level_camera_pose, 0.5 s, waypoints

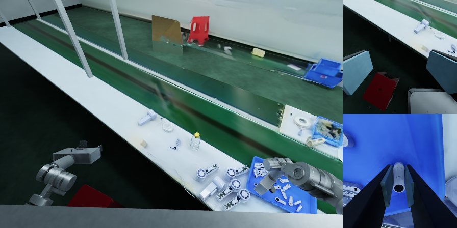R 482 932 304, 0 100 -1, -79 -1 -61, 17. L -392 697 410, 1 70 72, 100 -2 0, 82. Base. Camera 957, 0 74 67, 100 0 0
R620733326500600499421499439017 L402674352501570572600498500082 B500500500

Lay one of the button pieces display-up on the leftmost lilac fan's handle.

R621727326500600499421499439012 L401674352501570572600498501082 B500500501
